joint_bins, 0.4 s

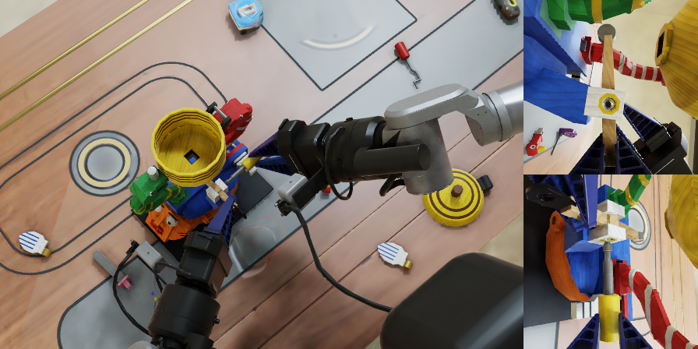R joints -73 -75 66 -125 -50 39 -107, 468 -70 129, 57 55 -61, 71 5 70, 16. L joints -34 60 -47 -112 7 -5 -58, 438 4 131, 56 -82 -8, 17 2 99, 10. Camera 142 183 1201, 26 -21 -94, -63 -78 0

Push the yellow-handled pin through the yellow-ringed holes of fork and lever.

128 131 128 128 131 131 131 0 128 128 128 128 128 128 128 0
